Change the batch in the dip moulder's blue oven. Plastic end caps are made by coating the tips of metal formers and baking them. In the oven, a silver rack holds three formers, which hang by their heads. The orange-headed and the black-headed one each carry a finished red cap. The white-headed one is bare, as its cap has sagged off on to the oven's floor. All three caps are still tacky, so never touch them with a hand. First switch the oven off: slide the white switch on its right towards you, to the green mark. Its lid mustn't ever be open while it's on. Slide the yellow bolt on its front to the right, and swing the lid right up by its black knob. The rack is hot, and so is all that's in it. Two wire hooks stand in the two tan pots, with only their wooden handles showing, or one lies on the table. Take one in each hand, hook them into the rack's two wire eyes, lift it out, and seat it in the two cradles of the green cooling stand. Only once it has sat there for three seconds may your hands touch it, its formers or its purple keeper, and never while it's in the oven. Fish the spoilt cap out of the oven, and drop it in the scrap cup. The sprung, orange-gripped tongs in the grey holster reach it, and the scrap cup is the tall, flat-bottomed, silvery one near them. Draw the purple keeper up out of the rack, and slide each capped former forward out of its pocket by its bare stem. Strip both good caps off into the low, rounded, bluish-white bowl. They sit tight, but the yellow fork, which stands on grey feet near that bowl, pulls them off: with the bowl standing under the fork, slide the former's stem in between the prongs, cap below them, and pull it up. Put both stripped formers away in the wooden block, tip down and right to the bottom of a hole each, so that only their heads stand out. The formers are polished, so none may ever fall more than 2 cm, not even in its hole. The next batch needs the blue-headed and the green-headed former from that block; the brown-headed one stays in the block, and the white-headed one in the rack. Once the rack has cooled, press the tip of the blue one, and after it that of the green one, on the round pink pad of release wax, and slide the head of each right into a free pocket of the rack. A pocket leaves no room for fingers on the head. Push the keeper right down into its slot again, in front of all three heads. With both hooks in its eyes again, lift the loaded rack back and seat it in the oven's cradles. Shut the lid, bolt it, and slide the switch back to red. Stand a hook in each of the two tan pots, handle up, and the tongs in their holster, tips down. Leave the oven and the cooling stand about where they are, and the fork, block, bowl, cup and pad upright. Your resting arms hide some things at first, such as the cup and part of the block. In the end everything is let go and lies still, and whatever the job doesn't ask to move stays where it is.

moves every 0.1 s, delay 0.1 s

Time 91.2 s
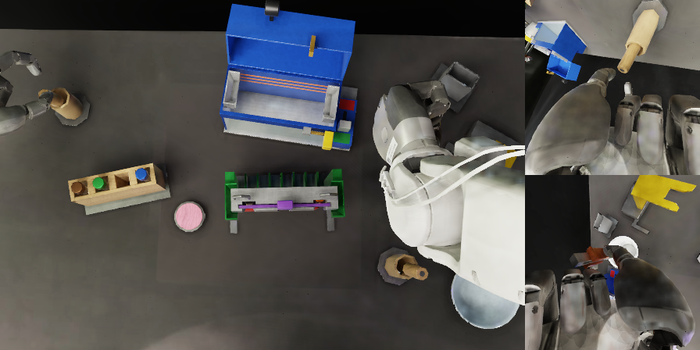C581 R555673300562559552559508420022e579573229 L410684316549580535455488589031e380616206

hold
hold
hold
hold
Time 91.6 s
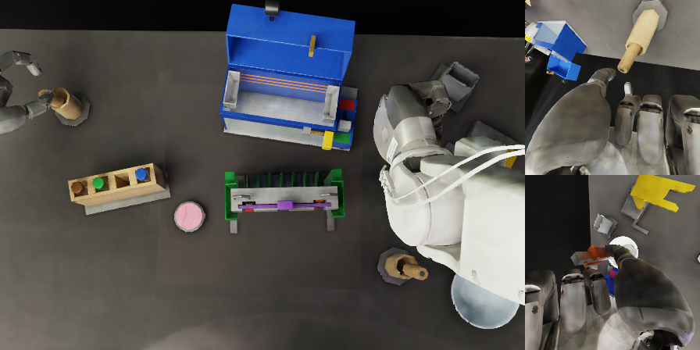C581 R555673300562558552559509420026e579573228 L410684316549580535455488589031e380616206

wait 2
R500495500
R500490500
R501487500500500500475
R501486500500500500475e511496492
R500488500500500500486e512499493
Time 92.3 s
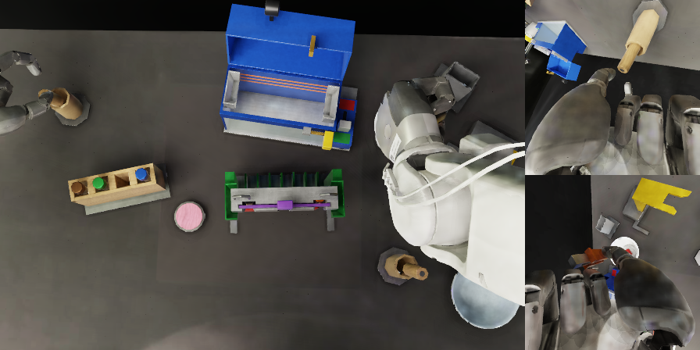C581 R555668300562558552559508420016e580571226 L410684316549580535455488589031e380616206

R500488500500500500486
R500487501500500500486
R500486501
R500491500
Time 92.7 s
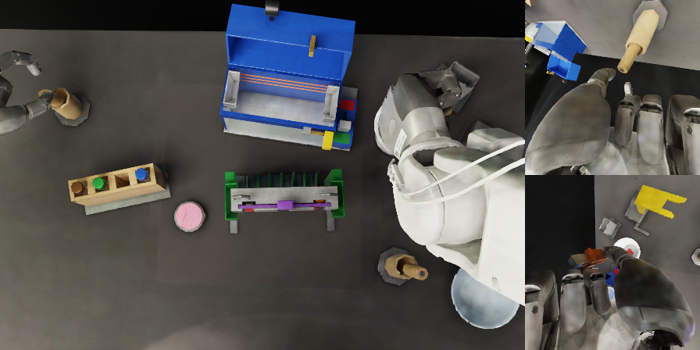C581 R555662300562559552559508420016e583569224 L410684316549580535455488589031e380616206

R500497500e507503497
Re507504498
hold
hold
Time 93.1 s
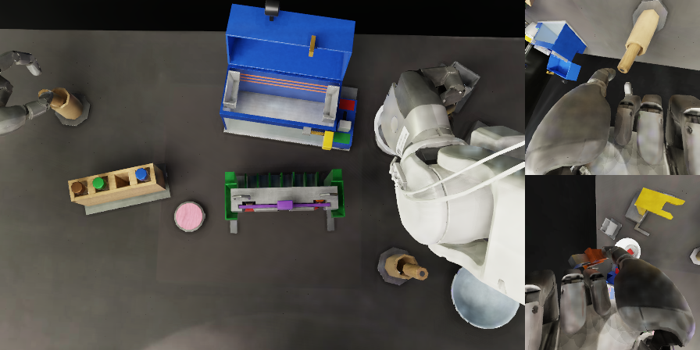C581 R555661300562559552559509420016e585569223 L410684316549580535455488589031e380616206

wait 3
R502500503e501501499
R505501511501498502490e503502500
R509502521502495505490e504505500
R515503528502494505490e506507501
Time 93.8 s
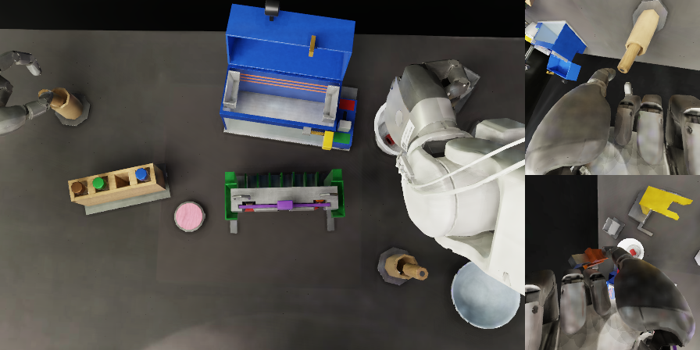C581 R557662305558560555562512422016e586571223 L410684316549580535455488589031e380616206

R521503531502492504490e506510501
R526504530502490503490e507510501
R530504526501489501490e507511500
R532505520500488499490e508511500
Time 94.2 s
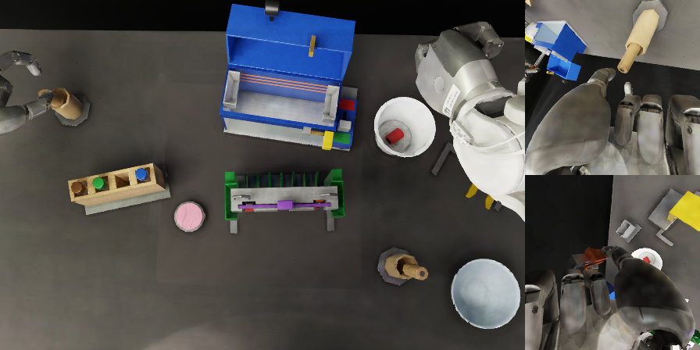C581 R568663319546561565572517433016e589574223 L410684316549580535455488589031e380616206

R532505514499489498490e507510500
R529505508498490497490e505508500
R523504504498492497490e504506500
R514503501498495498490e503504500
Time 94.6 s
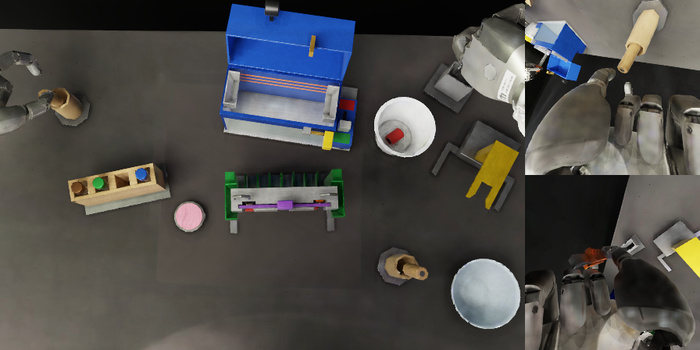C581 R580665323538561570582512445016e591578223 L410684316549580535455488589031e380616206

R505501500e501501500
hold
hold
hold
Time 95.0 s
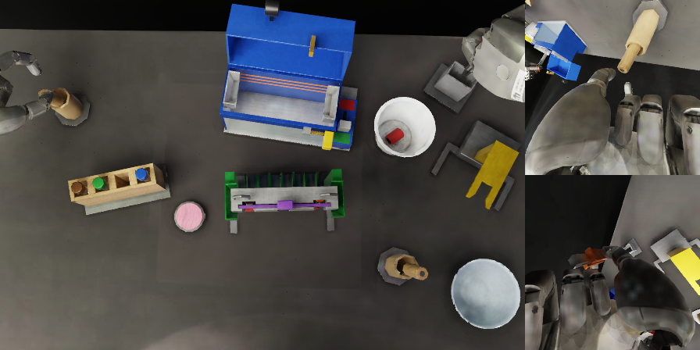C581 R581665323537561570583511446016e591579224 L410684316549580535455488589031e380616206

hold
R500506500
R500512500500498499490
R500512500e487501510
R500511500e483498511
R499510501499500498490
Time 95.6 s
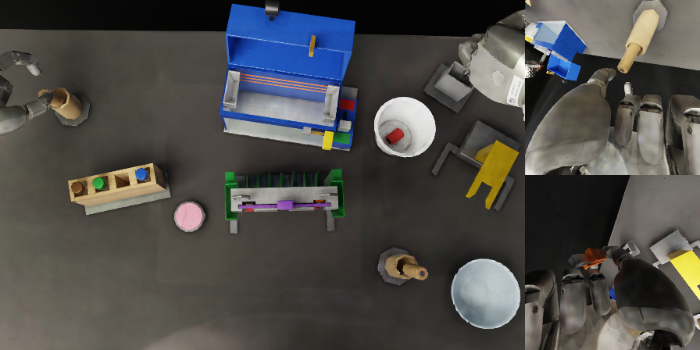C581 R581670323536561571584511447016e588580226 L410684316549580535455488589031e380616206

R500511500
R500510500
R500509500499500499490e487501508
R500508500e484499509
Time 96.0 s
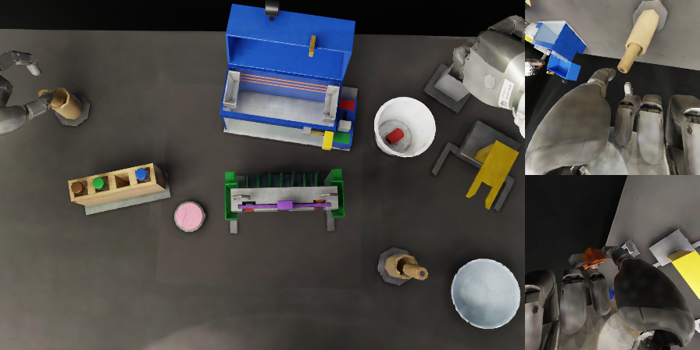C581 R581675323538561569584508447016e585581229 L410684316549580535455488589031e380616206

R499504501
R500504500
R500505500500500499490
R500506500e490501505
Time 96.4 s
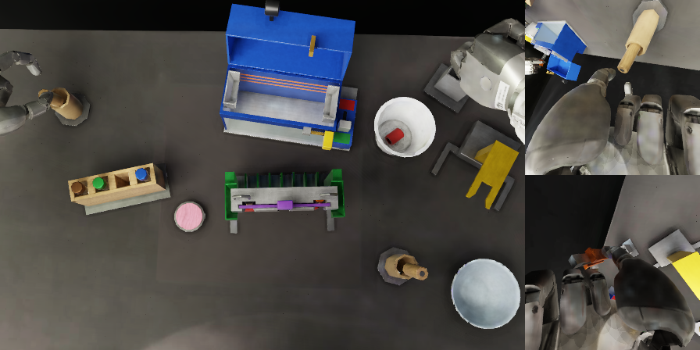C581 R581677323538561569585507447016e581582231 L410684316549580535455488589031e380616206

R500505500e489501506
R499504500
R500504500
R500504500499500499490
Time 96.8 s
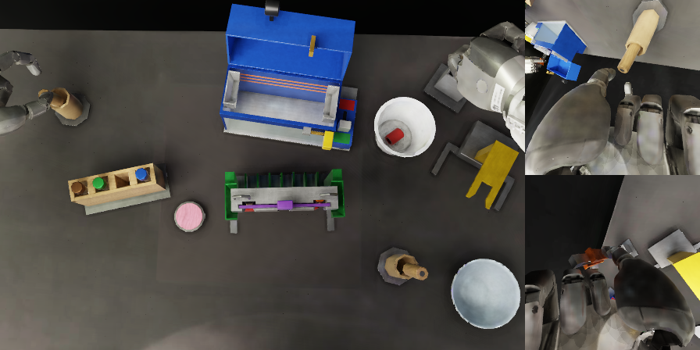C581 R581679323539561569585506447016e579582232 L410684316549580535455488589031e380616206

R500504500
R500503500
R500502500
R500503501
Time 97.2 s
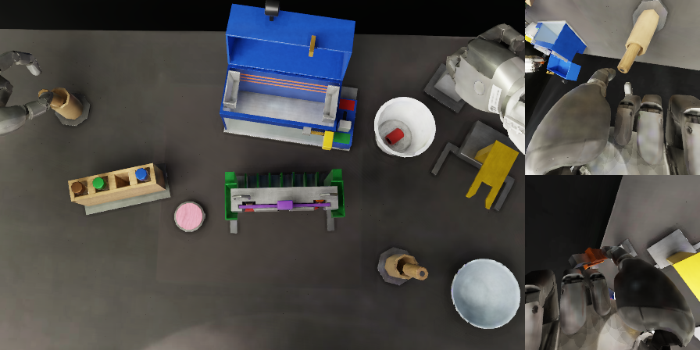C581 R581680323539561569585505447016e578583233 L410684316549580535455488589031e380616206

R500504501e494502503
R500503500e493502503
R500503500
R500504500
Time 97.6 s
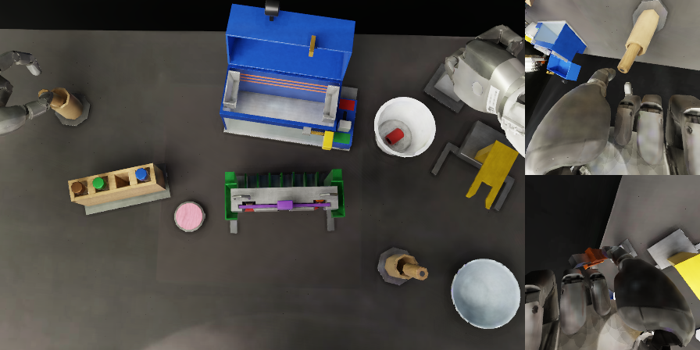C581 R581682323539561569585505447016e577584234 L410684316549580535455488589031e380616206

R500504500
R500502500
hold
hold
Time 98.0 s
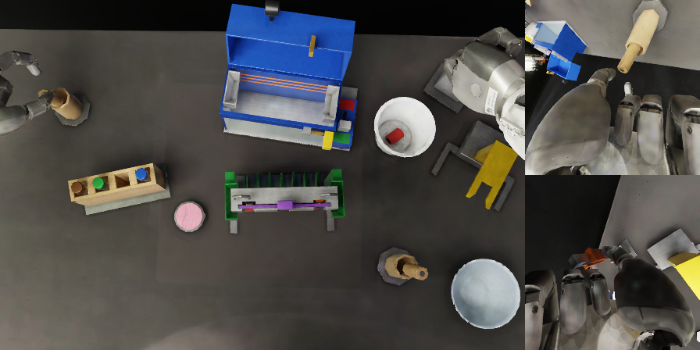C581 R581683323539561569585505447016e577585234 L410684316549580535455488589031e380616206

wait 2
R500500500500500500535
R500500500500500500535
R500500500500500500525
hold
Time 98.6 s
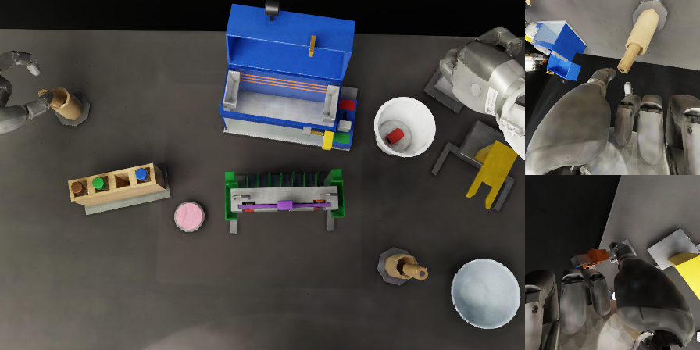C581 R581683323539561569585505447045e577585234 L410684316549580535455488589031e380616206

hold
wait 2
R498496497
R496491493
R496489493
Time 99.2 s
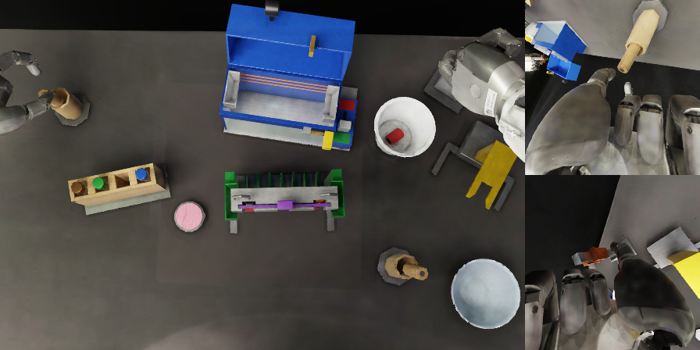C581 R580681321539561569585505447046e577583233 L410684316549580535455488589031e380616206

R497491494
R497491494
R497490493
R497489493
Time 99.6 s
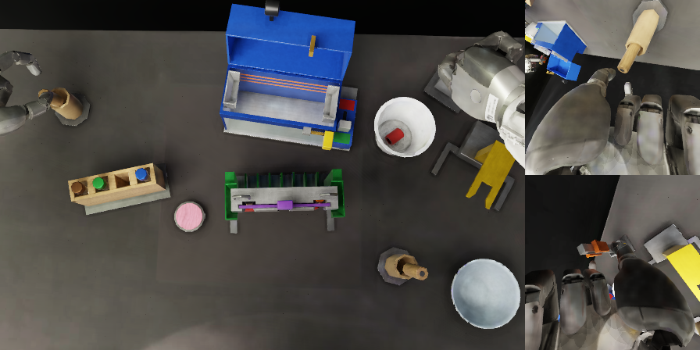C581 R578677318539561569585505447046e577578232 L410684316549580535455488589031e380616206

R499494497
hold
hold
hold
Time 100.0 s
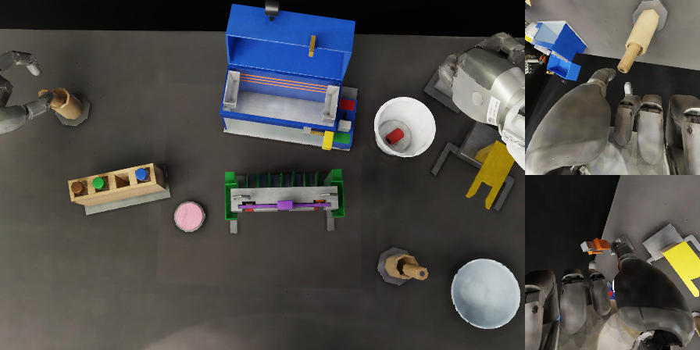C581 R578675318539561569585505447046e578576230 L410684316549580535455488589031e380616206

R501501498500502502500e503500499
R504504494500506507500e510502496
R509507488500513514500e520504492
R512510483499519521500e528507487
R514512479499524525500e534510482
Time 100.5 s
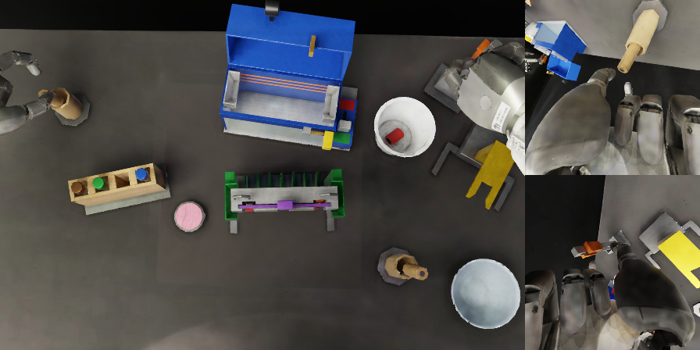C581 R581678313538570561571521432046e585578227 L410684316549580535455488589031e380616206

R515512476499528529500e538512477
R516510474499531532500e540515471
R515508472499533534500e541517466
R516507472499534536500e539520461
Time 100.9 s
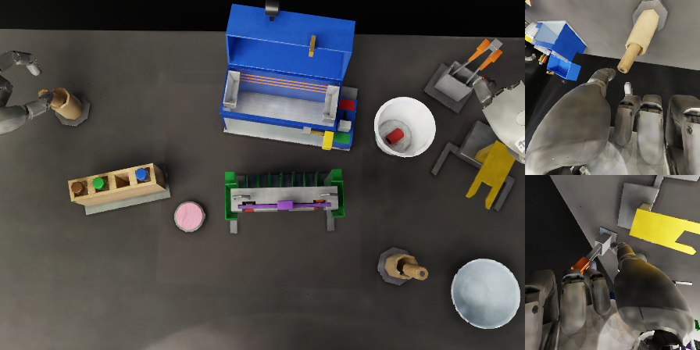C581 R588683301524586544516541410046e602584215 L410684316549580535455488589031e380616206

R515504472499535536500e536522457
R514501472499534534500e531522455
R513500473499532533500e525522454
R511498475499529531500e520521455
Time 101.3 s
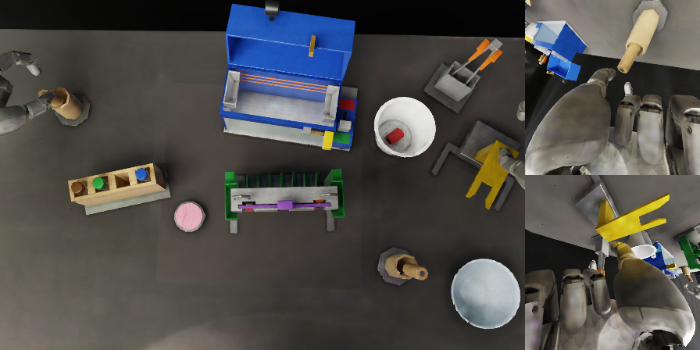C581 R594684289495593537449530419046e615593196 L410684316549580535455488589031e380616206

R510495477500526528500e514519457
R508495480500522524500e510517462
R507495485500518520500e506515469
R505497488500513515500e503511477
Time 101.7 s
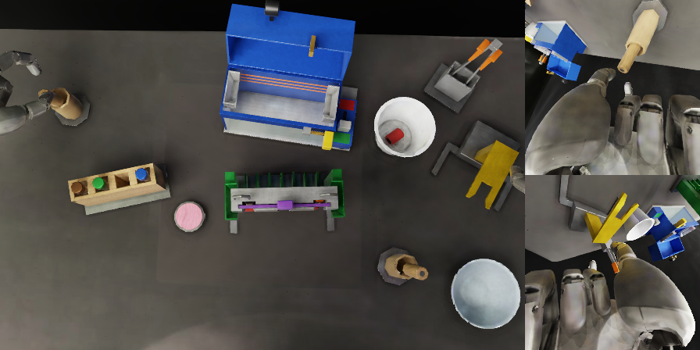C581 R597682281474587542419504442046e620600181 L410684316549580535455488589031e380616206

R502498493500507508500e501506487
R501499498500503503500e500502496
hold
hold
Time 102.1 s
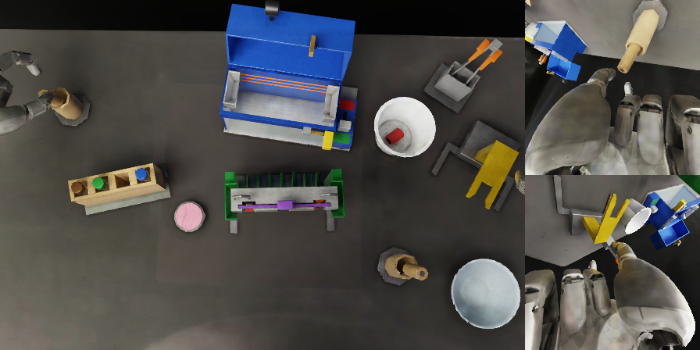C581 R598681279471585543415498447046e621603175 L410684316549580535455488589031e380616206

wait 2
R499510487498503505500e500504492
R497532456495513516500e501512473
R498549423491524525500e498515452
R502549405489531527500e493511440
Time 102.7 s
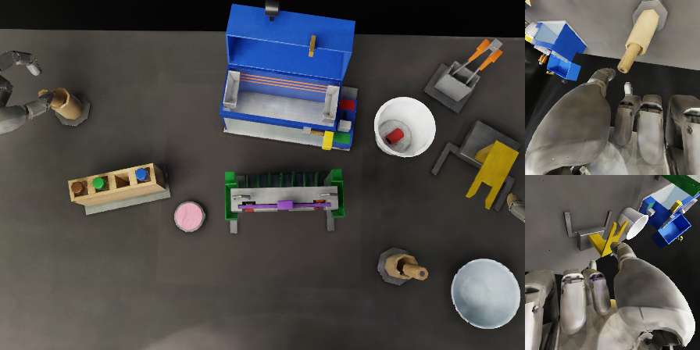C581 R597694260461581543409474466046e621605166 L410684316549580535455488589031e380616206

R504535413490531521500e490502445
R505520441493521511500e491497464
R502506477497508504500e496498486
R500501496
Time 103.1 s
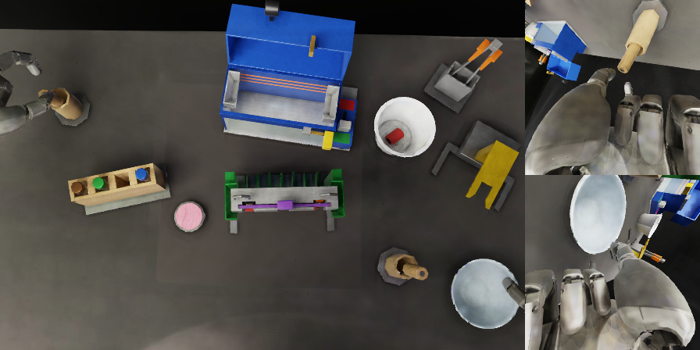C581 R598703235459578548411454499046e618607149 L410684316549580535455488589031e380616206

hold
hold
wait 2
R499504500501500500477
R498508500501500500477
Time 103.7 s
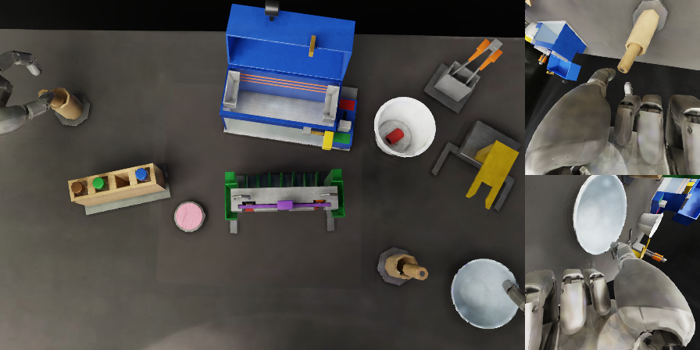C581 R598704235459577548411454499033e618607150 L410684316549580535455488589031e380616206

R498508501500499500492
R498507501
R498506500
R498504500
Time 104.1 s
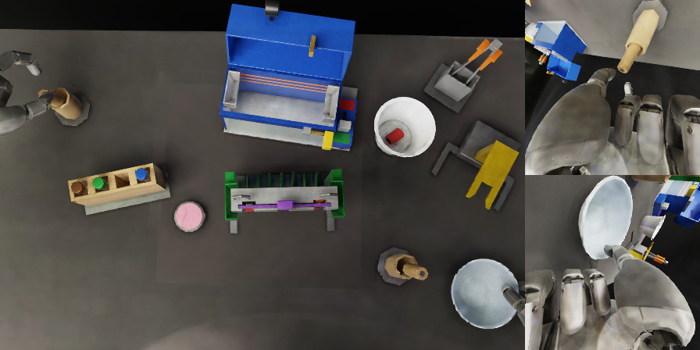C581 R597707235458577548411454498024e619607153 L410684316549580535455488589031e380616206

R499503501
R499502501
R499501500
R500501500500500500476
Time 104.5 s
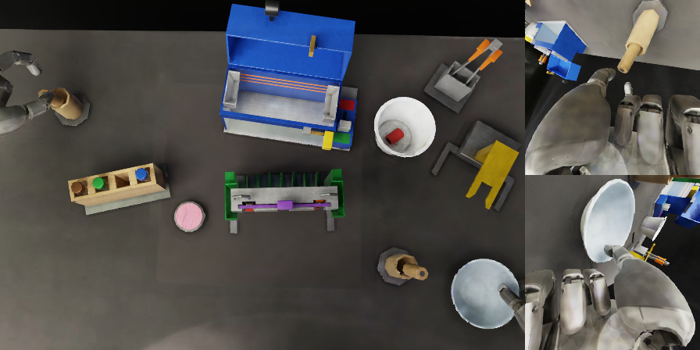C581 R597708235458577548411454498024e620608155 L410684316549580535455488589031e380616206

R500500501500500500476
hold
hold
hold
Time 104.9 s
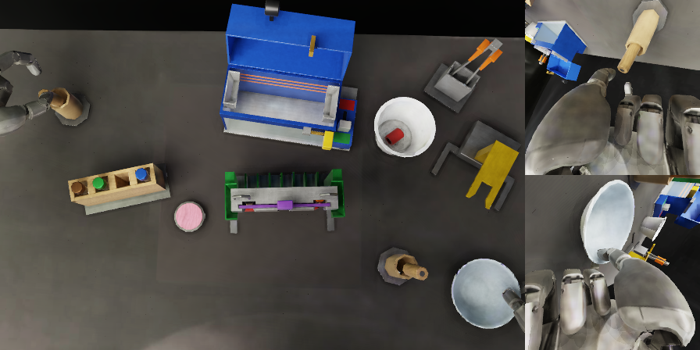C581 R597708235458577548411454498000e619607155 L410684316549580535455488589031e380616206

hold
R500494499
R500488499
R500491500
R500492500
R500489500
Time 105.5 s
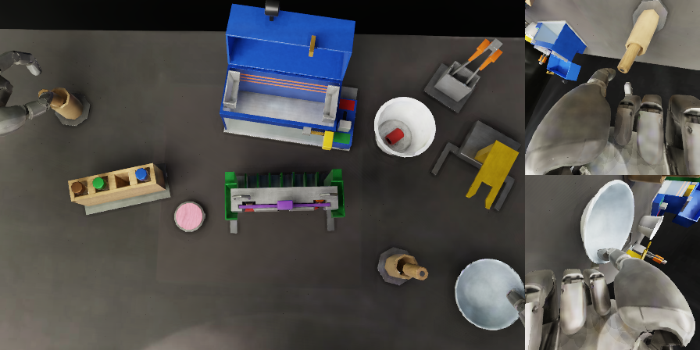C581 R597704235459577548411454498000e619607151 L410684316549580535455488589031e380616206

R500493500
hold
hold
hold
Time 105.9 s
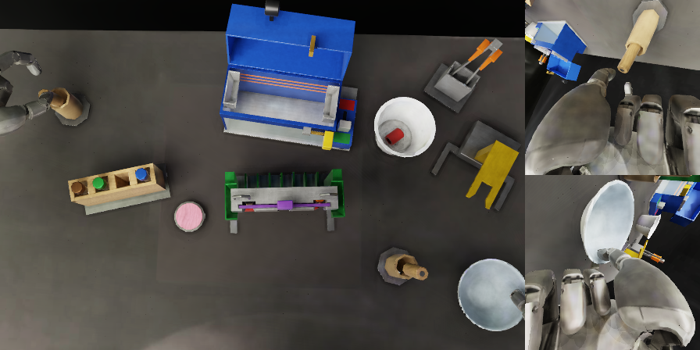C581 R597702235459577548411454498000e618606151 L410684316549580535455488589031e380616206

R503500504500500499500e502499506
R514500515499501497500e506496520
R522500530499503495500e509494537
R518499545500503495500e509497550
R506500556500503498500e505502557
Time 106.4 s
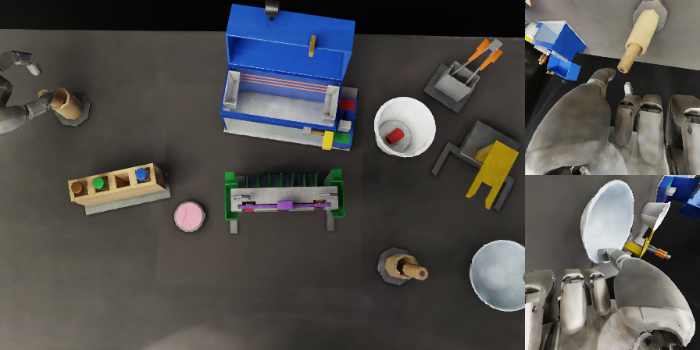C581 R604702248465580549409459502000e620606163 L410684316549580535455488589031e380616206

R491502558501504501500e500508558
R478505553501505504500e495514552
R475506542501504505500e493515540
R481505523500502504500e494511523
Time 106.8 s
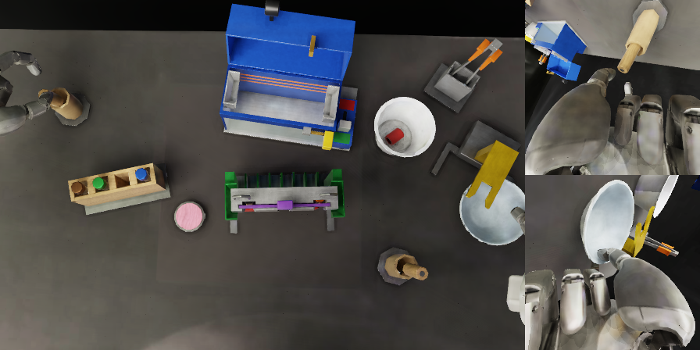C581 R597704270465578552411455508000e620608183 L410684316549580535455488589031e380616206

R492502508e498504508
hold
hold
hold
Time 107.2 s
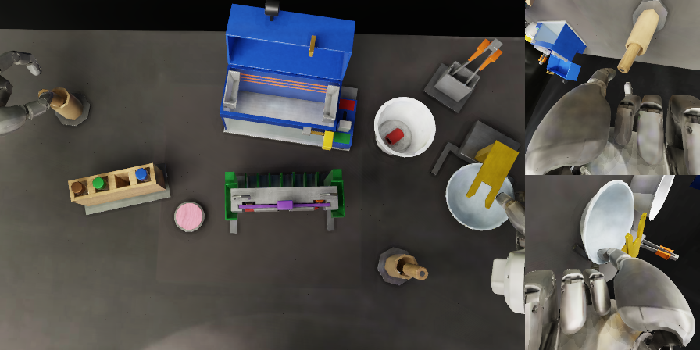C581 R595704272464577552412454508000e619611187 L410684316549580535455488589031e380616206

hold
R501504500
R501508500
R500505500
R500504500
R500505500
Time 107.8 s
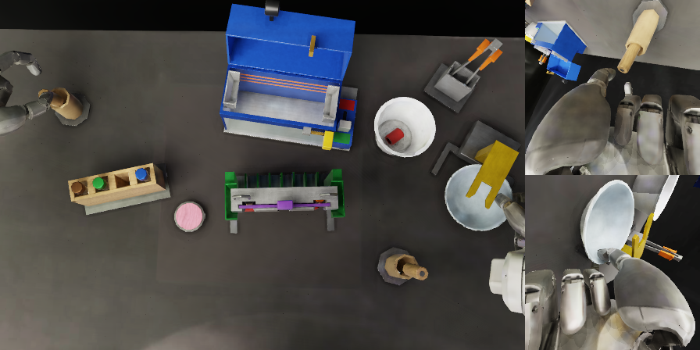C581 R596707272464577552412454508000e618612188 L410684316549580535455488589031e380616206

R500505500
R500504501
R500502500
R500501500
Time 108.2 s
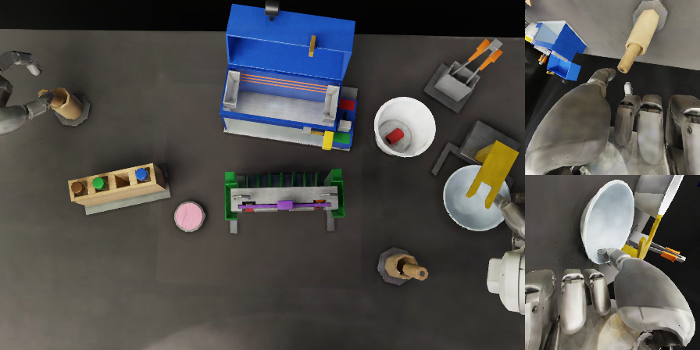C581 R596708272464577552412454508000e618612189 L410684316549580535455488589031e380616206

R500501500500500500524
R500501500500500500524
R500500500500500500514
hold
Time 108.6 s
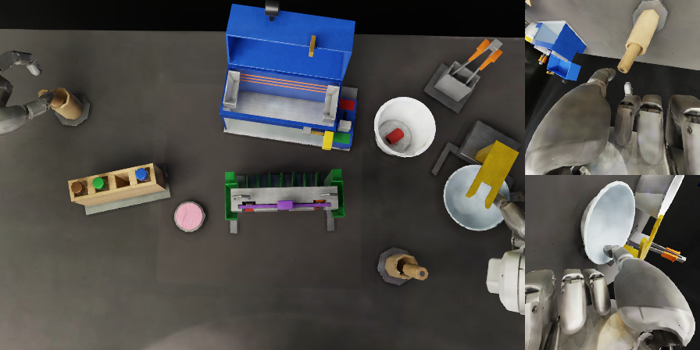C581 R596709272464577552412454508021e618612189 L410684316549580535455488589031e380616206

hold
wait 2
R502495500
R504489500
R503492500
